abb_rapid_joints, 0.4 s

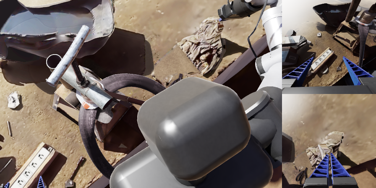R joints -29 -60 -5 -53 -66 74 -95, 417 -561 133, 39 5 -92, -34 -92 -19, 9. L joints 53 42 43 -125 108 48 145, 237 415 246, 75 -30 -59, -37 -93 1, 103. Camera 45 91 1168, 25 -16 -95, -53 -85 0
T_ROB_R: MoveAbsJ [-28.7,-59.8,-5.3,-53.1,-66.0,74.1,-94.7], vmax, fine, tool0;
T_ROB_R: g_MoveTo 8.8;
T_ROB_L: MoveAbsJ [52.9,42.1,43.4,-125.1,108.1,48.3,145.4], vmax, fine, tool0;
T_ROB_L: g_MoveTo 103.4;

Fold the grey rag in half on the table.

T_ROB_R: MoveAbsJ [-28.4,-59.6,-5.2,-53.6,-65.3,74.1,-93.8], vmax, fine, tool0;
T_ROB_R: g_MoveTo 48.3;
